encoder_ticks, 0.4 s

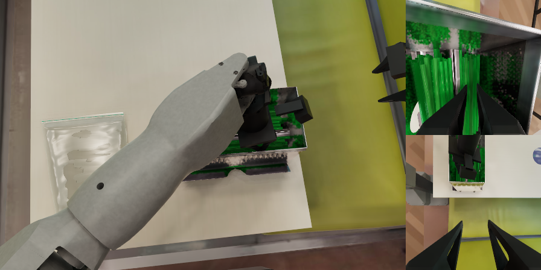R joints -25 -59 30 106 2 -26 77, 529 -266 254, 9 44 -89, 100 -1 9, 49. L joints 37 18 -59 -83 -27 52 90, 484 -76 94, -30 -27 -92, -95 1 31, 18. Camera 305 96 844, 27 -8 -96, -10 -99 5
1765,1382,2389,3251,2072,1747,2930,49,2474,2256,1381,1105,1742,2639,3075,18

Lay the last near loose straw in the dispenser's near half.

1765,1382,2389,3251,2072,1747,2930,50,2486,2261,1364,1105,1763,2645,3065,22
